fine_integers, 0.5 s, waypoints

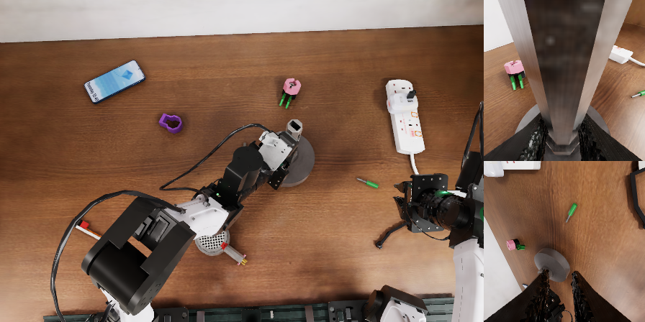R 229 -287 176, 48 16 -86, -88 4 -48, 20. L 363 -85 107, 63 -69 -36, -74 -68 0, 30. Camera 33 24 906, 35 0 -94, -4 -100 -1
22870,-28749,17601,-18772,18642,-3223,2044,36310,-8493,10686,20782,-9155,14309,3001

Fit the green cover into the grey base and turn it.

22874,-28719,17614,-18789,18617,-3221,2038,36040,-8394,9096,21072,-9228,13948,1562
